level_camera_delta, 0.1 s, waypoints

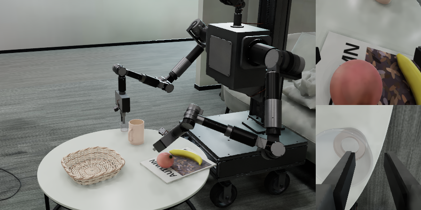R -200 821 1987, -1 100 0, -35 -1 94, 24. L 18 747 1536, -34 62 71, 70 -33 63, 82. Camera 878, 0 34 94, 100 0 0

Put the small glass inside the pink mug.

R501505500499501499476 L501502498500499500500
